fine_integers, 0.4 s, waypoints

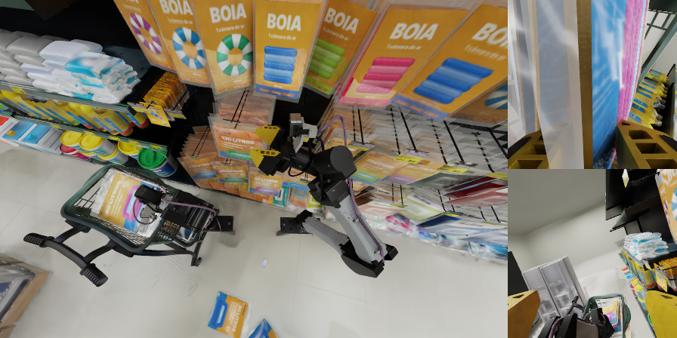R 140 6 1402, 22 93 31, 93 -10 -35, 87. L 116 564 941, 24 80 -55, -14 59 79, 29. Camera -90 7 1731, 43 2 -90, 3 -100 -1
14034,584,140186,-12022,-6264,-12179,8708,11559,56393,94128,-190,25425,13020,2944

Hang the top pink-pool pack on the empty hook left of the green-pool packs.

14023,578,140210,-12012,-6266,-12185,8763,11443,57893,102046,-1632,24345,15803,471
